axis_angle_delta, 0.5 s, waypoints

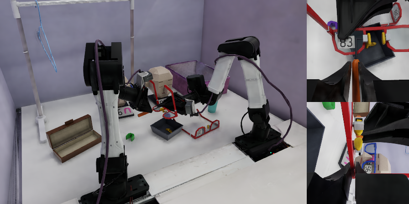R 291 -6 97, 1 99 -15, 17 15 97, 4. L 280 56 113, -10 -89 -44, -99 3 16, 12. Camera -466 417 610, 78 -39 -49, -45 -89 1

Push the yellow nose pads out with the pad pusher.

right position: 0.0 0.0 -0.1; rotation: -0.31 0.94 -0.15 0.2; gripper: 0.0
left position: 0.6 -0.1 -0.4; rotation: 0.16 0.97 -0.17 0.6; gripper: 0.0
